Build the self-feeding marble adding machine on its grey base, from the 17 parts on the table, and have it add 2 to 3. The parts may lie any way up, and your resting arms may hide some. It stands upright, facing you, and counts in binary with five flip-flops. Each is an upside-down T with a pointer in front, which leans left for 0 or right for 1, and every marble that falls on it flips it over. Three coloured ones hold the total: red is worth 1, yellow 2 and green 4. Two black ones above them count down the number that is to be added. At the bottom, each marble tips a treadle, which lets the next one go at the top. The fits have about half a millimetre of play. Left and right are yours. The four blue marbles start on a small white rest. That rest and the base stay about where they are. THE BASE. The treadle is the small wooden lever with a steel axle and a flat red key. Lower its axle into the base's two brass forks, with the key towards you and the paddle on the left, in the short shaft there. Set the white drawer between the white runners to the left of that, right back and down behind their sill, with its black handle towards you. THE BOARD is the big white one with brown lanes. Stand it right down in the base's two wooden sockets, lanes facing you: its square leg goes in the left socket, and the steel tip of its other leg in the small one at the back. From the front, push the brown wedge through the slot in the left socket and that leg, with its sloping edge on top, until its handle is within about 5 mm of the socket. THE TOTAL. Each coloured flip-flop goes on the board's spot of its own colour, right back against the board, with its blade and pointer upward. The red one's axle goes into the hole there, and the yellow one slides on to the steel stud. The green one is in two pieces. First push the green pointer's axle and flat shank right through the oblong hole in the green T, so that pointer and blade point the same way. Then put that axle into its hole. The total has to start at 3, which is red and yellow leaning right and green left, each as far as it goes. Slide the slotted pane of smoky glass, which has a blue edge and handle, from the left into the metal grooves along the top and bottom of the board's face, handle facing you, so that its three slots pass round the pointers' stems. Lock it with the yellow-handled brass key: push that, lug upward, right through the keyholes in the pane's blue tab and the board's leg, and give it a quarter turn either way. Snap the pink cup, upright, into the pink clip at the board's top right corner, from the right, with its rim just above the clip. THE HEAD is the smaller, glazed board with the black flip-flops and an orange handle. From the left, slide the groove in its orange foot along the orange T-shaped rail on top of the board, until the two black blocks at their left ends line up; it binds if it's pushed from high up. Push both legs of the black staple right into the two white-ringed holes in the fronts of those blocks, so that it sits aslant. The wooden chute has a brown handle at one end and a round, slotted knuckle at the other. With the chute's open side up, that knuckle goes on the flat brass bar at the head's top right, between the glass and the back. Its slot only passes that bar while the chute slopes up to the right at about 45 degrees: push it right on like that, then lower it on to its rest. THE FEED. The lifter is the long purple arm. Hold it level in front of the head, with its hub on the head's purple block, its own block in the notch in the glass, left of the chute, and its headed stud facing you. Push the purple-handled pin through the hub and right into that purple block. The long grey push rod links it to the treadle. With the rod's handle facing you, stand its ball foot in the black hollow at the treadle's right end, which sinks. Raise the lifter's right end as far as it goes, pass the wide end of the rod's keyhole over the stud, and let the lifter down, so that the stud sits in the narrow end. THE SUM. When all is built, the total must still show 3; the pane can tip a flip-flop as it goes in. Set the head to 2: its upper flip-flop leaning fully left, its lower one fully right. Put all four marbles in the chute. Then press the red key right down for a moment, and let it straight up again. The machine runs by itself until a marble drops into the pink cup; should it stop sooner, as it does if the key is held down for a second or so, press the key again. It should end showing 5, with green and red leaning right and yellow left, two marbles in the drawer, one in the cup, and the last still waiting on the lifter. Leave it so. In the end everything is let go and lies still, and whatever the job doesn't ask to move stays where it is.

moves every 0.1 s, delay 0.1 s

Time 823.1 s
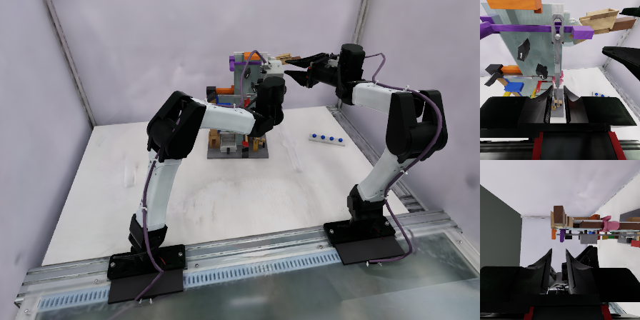C540 R536591477428498569500600503028 L519616474496498600600496504022

R500502501 L499492490
L498490491
L497488492
L496487493
L496487493
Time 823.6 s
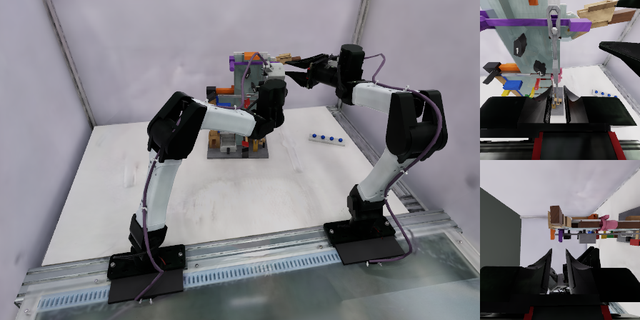C540 R536591477428499569500600501028 L520617473497499600600498503022

L496487494
L497490496
L498496498
L499502500
L500506501498500503500
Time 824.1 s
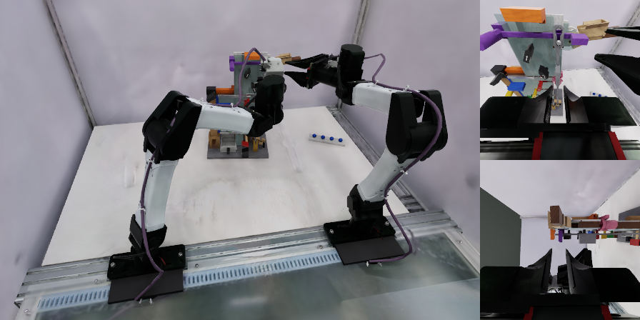C540 R536591477428499569500600501028 L519612471496497600600495504022

L501506501
L501505501
L501503501
L501502501
L501501501
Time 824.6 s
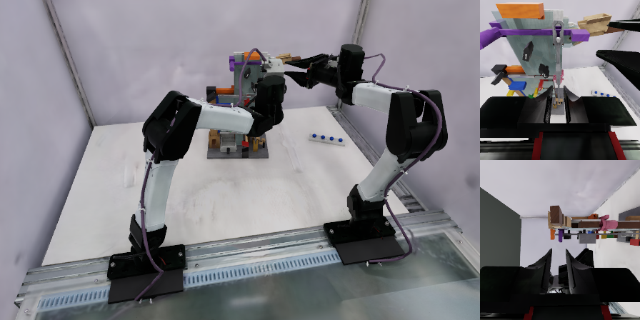C540 R536591477428499569500600501028 L519614471496498600600498504022

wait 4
R505497498503501494500 L490495496500500494500
R509495495507502489500 L479489491499501489500
R514499492508503482500 L469483483499501482478
R517502489510503478500 L464471476500501476478
R513503488508502481500 L472470482502501477487
